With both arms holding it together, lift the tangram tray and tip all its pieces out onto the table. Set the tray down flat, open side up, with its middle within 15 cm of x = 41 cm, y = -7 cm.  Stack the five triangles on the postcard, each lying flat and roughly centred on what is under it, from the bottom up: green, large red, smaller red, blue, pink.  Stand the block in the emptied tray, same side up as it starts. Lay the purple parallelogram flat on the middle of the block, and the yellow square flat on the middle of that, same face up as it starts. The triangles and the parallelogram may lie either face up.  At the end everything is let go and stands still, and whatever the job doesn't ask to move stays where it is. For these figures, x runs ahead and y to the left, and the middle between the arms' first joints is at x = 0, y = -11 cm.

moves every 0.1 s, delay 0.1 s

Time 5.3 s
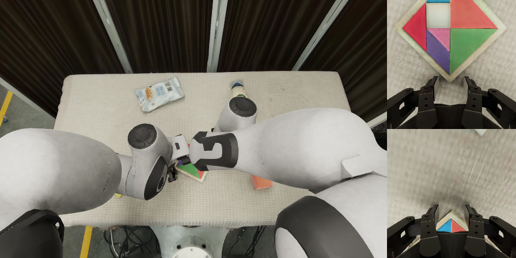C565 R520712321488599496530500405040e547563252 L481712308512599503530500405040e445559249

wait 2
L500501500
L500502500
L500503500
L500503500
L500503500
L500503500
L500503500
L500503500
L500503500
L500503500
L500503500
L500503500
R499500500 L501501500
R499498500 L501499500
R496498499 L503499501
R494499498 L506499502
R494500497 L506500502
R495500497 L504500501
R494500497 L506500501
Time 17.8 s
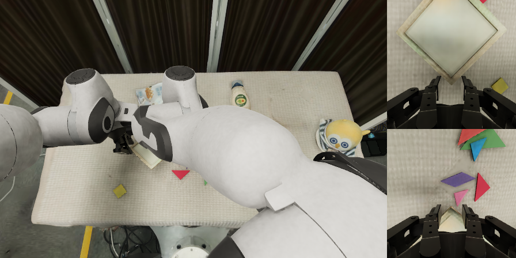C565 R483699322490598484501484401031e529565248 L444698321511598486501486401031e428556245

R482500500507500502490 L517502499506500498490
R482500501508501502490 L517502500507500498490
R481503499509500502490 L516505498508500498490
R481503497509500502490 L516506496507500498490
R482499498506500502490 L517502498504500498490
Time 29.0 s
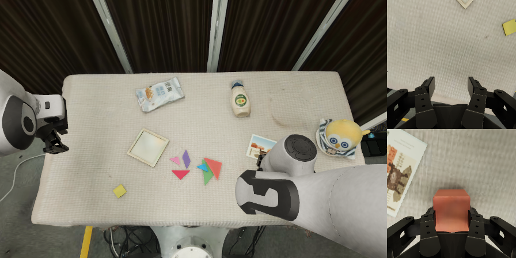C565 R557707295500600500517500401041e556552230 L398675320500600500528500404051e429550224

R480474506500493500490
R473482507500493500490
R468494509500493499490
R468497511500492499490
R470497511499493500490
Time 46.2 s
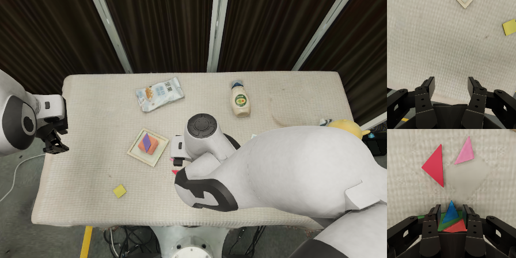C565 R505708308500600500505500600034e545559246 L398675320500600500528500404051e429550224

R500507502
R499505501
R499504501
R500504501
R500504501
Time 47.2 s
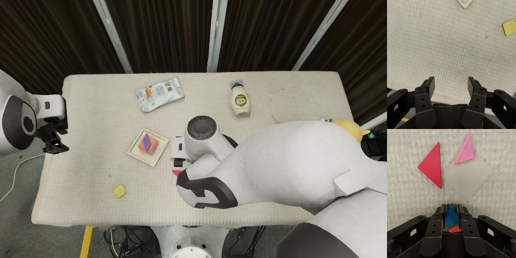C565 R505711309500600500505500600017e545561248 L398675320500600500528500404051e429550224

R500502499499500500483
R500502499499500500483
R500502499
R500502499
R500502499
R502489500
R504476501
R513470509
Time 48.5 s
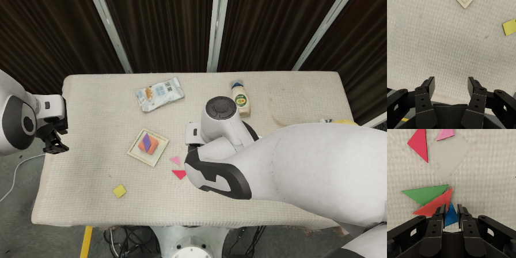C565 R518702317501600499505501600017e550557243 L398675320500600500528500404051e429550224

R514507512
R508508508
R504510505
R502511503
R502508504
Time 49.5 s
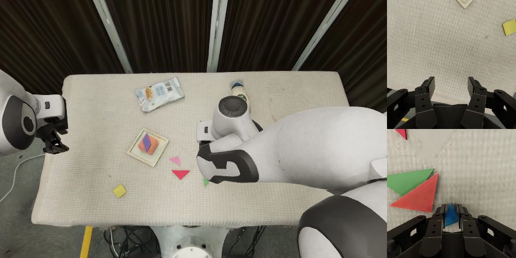C565 R523710321500600499504501600017e552561251 L398675320500600500528500404051e429550224

R500503502
hold
R500498502
R500498501
hold
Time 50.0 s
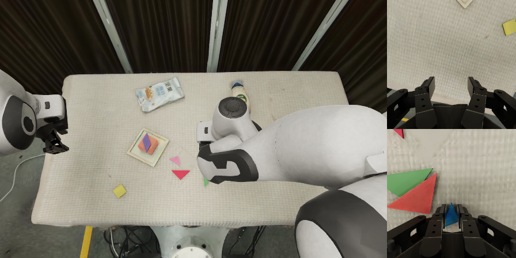C565 R523711321500600499505501600017e552562252 L398675320500600500528500404051e429550224

hold
hold
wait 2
R500500500501500500514
R500500500500500500512
R498492498500506500512
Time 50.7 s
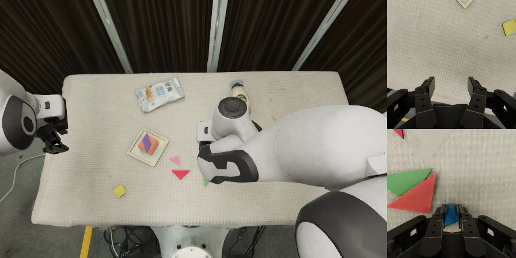C565 R523711321500600500505500600025e552561251 L398675320500600500528500404051e429550224

R497484497500511500500
R495484493500515500508
R495491489500518500508
R495498489500518501506
R495497491500518501500
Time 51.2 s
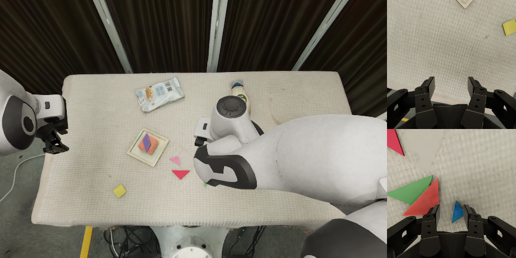C565 R522705318500600500533500594037e550558246 L398675320500600500528500404051e429550224

R495496491500519500500
R494496490500519500500
R494498489500518500500
R495498489500518500500
R495499490500519500500
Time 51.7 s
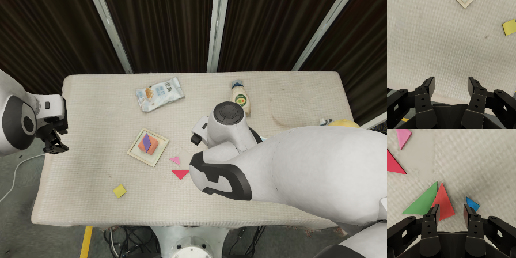C565 R519704313500600499564500577037e549556241 L398675320500600500528500404051e429550224

R494498490500519500500
R494499490501518500500
R495499489501518500500
R495500489500519500500
R495499490500519500500
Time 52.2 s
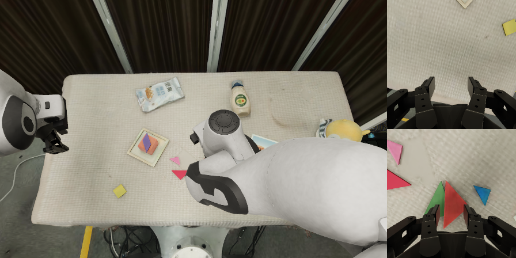C565 R516703307500600499587500549037e547555238 L398675320500600500528500404051e429550224

R494499490500518500500
R494499489500518500500
R494500489500519500500
R494500490501519500500
R494500490501518500500
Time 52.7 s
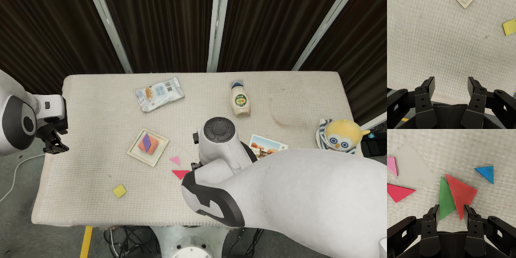C565 R513703302501600499599500515037e546554235 L398675320500600500528500404051e429550224

R495500490501518501500
R498500494500510501500
R498500495500509500500
R497500494500512500500
R495499493500511500500
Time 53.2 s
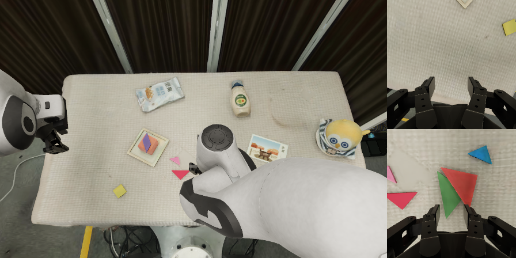C565 R512703298500600500599500489037e546553233 L398675320500600500528500404051e429550224

R496500493500511500500
R497500494500512500500
R497500493500511500500
R497499495500507500500
R498500499
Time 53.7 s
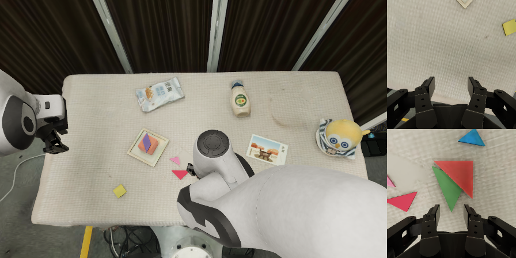C565 R510703295500600500596499471037e546553231 L398675320500600500528500404051e429550224

hold
hold
hold
hold
hold
hold
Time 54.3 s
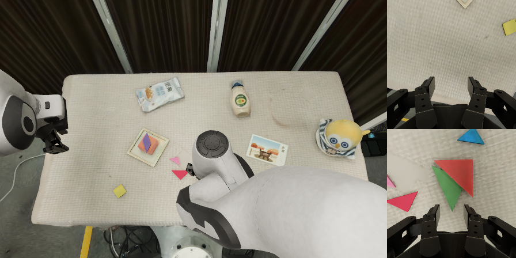C565 R510703295500600499596499471037e545553232 L398675320500600500528500404051e429550224

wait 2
R501507499
R501513498
R500516499
R500511500
R500507500
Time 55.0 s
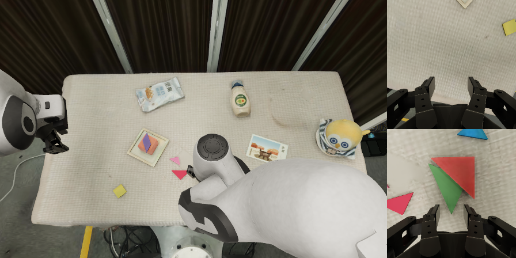C565 R510708294500600499596500471037e544555236 L398675320500600500528500404051e429550224

R500506500
R500507500
R499505501
R500504501
R500504500
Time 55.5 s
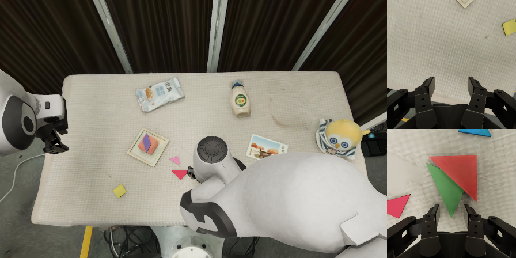C565 R510711295500600499596499471037e543556239 L398675320500600500528500404051e429550224

R500504500
R499502500
R499501501501500500463
R500501500501500500463
R500501500501500500466
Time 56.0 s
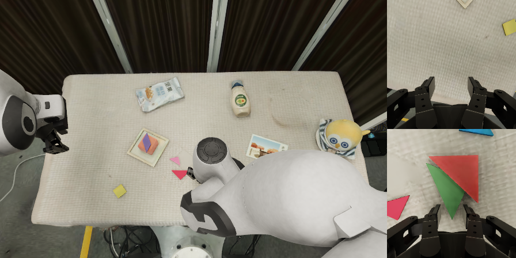C565 R510712295500600500596500471024e543557240 L398675320500600500528500404051e429550224

R501500499500500500476
R501500499500500500479
R501500499500500500479
R501500499500500500479
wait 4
R495500498
R490499497
R486499496
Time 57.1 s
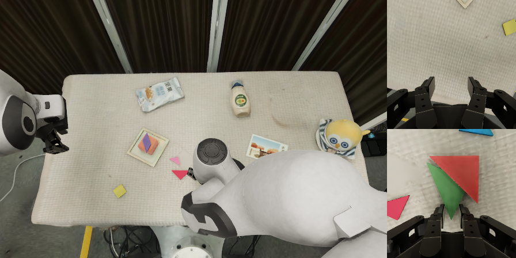C565 R509712294500600500596500471021e543556239 L398675320500600500528500404051e429550224

R485499497
R493485501500497500490
R499472503500493500490
R510465506500491500490
R516469507500490500490
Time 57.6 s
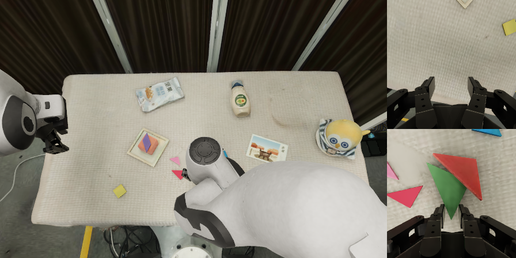C565 R507703294500600500598500480021e544554233 L398675320500600500528500404051e429550224

R524480509500489501490
R527484511500489501490
R529490512500490501490
R529493513500490500490
R529496513500489500490
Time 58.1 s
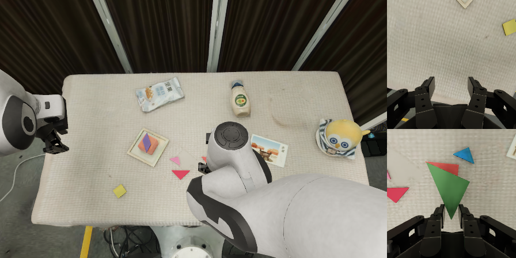C565 R522696299500600500600500500021e550551224 L398675320500600500528500404051e429550224

R530497513500489500490
R530497514500489501490
R530498514500489500490
R530499514500489500490
R529499514500489500490
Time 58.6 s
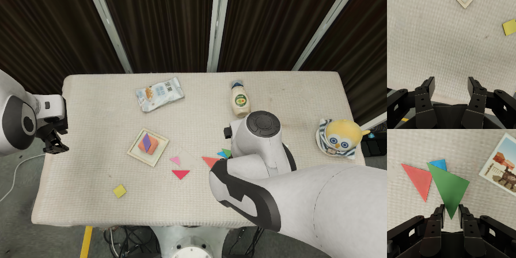C565 R539696305500600500598500521021e553551226 L398675320500600500528500404051e429550224

R530499515500489501490
R531498515500489501490
R530499515500489501490
R529499514500489500490
R529501514500490500490
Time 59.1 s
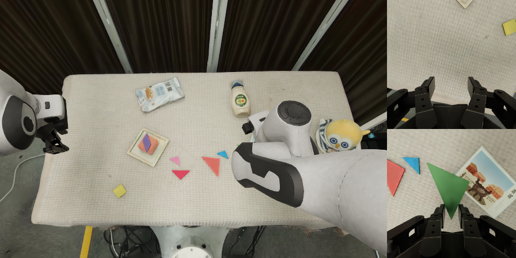C565 R556696311500600500591500541021e557552230 L398675320500600500528500404051e429550224

R530502515500490500490
R531505515500489500490
R529508515500489501490
R524514513500490501490
R518516511501491501490
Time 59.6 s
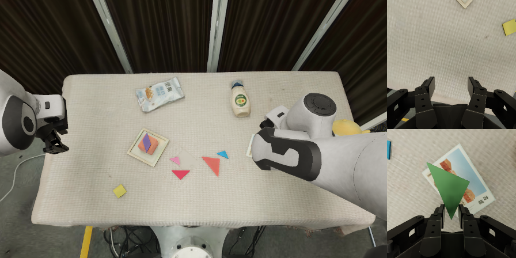C565 R572700317500600499582501558021e560554237 L398675320500600500528500404051e429550224

R511514509501493500490
R505511506501495500490
R501510505500496500490
R500511504
R501509505501498500490
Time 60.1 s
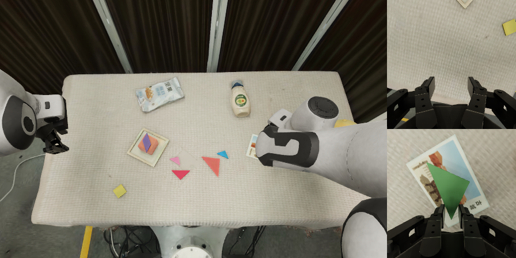C565 R575707318500600499576501565021e561558245 L398675320500600500528500404051e429550224

R501506505
R500505503501498501490
R500505503
R500505504
R499505504
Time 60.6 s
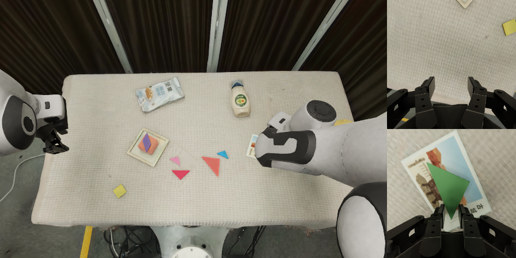C565 R576711319500600499574500567021e562560248 L398675320500600500528500404051e429550224

R498503504
R499500504
R499500504
R499500504
R499500503
R499500503
R499500503
hold
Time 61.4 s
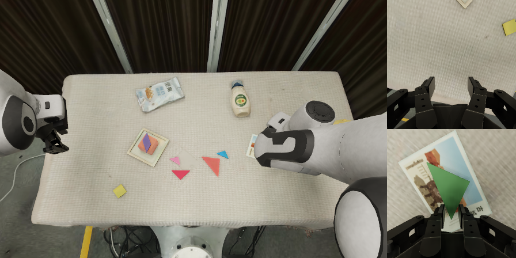C565 R575711319500600500574500567021e562560249 L398675320500600500528500404051e429550224

hold
hold
hold
R500500500500499500514
R500499500500499500512
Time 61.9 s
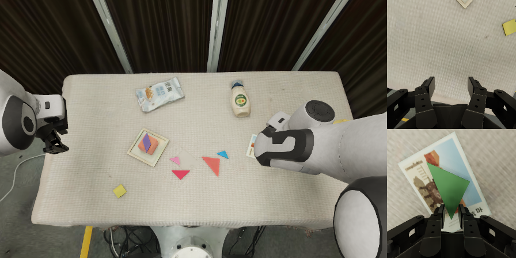C565 R575711320500600500574500567021e562559248 L398675320500600500528500404051e429550224

R498485499500502500533
R495471498500504500526
R484466495499506500517
R476473492499507499508
R470487492499507499500
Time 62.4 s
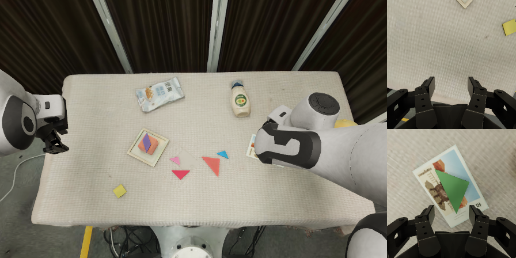C565 R569700319499600500579501561053e560555240 L398675320500600500528500404051e429550224

R469491491500507499500
R469493491500507500500
R468495491500507499500
R467497491500507499500
R467498492500507499500
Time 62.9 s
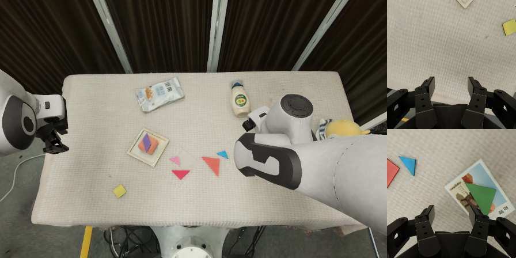C565 R551698315500600500587500549053e555553234 L398675320500600500528500404051e429550224

R468499492500507500500
R469500492500507500500
R468501492500507500500
R466502493500507500500
R481501496500504500500
